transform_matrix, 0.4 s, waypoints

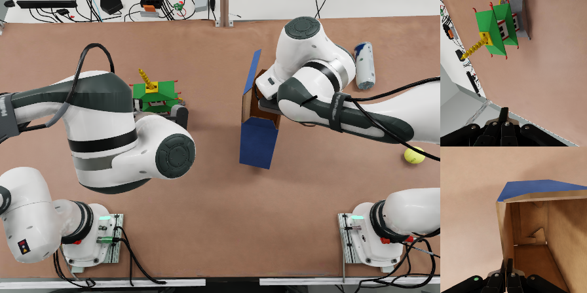R 328 -169 277, -1 -8 -100, 29 95 -7, 4. L 223 267 430, 52 50 -69, -84 15 -52, 0. Camera -81 21 1039, 35 1 -94, 0 -100 -1
right matrix: -0.957 0.289 -0.005 0.328 0.289 0.954 -0.076 -0.169 -0.017 -0.074 -0.997 0.277; gripper: 0.004
left matrix: 0.163 -0.839 0.519 0.223 -0.852 0.146 0.503 0.267 -0.498 -0.524 -0.691 0.430; gripper: 0.000

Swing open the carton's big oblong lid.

right matrix: -0.953 0.283 0.111 0.299 0.274 0.958 -0.084 -0.132 -0.130 -0.050 -0.990 0.268; gripper: 0.000
left matrix: 0.074 -0.921 0.382 0.268 -0.887 0.114 0.448 0.268 -0.456 -0.372 -0.808 0.459
